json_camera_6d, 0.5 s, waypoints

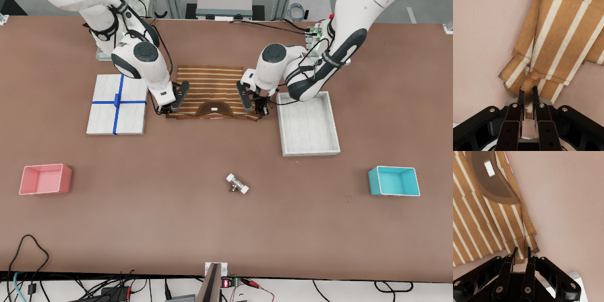R -249 -190 1019, -2 30 95, -36 89 -29, 27. L 139 -179 1014, -1 32 95, -30 -90 30, 12. Camera 933, 0 -31 -95
{"right": {"position": [-0.249, -0.190, 1.019], "rotation": [0.931, 0.352, -0.092, -0.363, 0.887, -0.287], "gripper": 0.027}, "left": {"position": [0.139, -0.179, 1.014], "rotation": [-0.953, 0.284, -0.102, -0.302, -0.905, 0.301], "gripper": 0.012}}

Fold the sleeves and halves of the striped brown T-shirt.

{"right": {"position": [-0.246, -0.190, 1.018], "rotation": [0.932, 0.346, -0.113, -0.364, 0.885, -0.290], "gripper": 0.028}, "left": {"position": [0.139, -0.179, 1.014], "rotation": [-0.954, 0.283, -0.102, -0.301, -0.905, 0.301], "gripper": 0.000}}
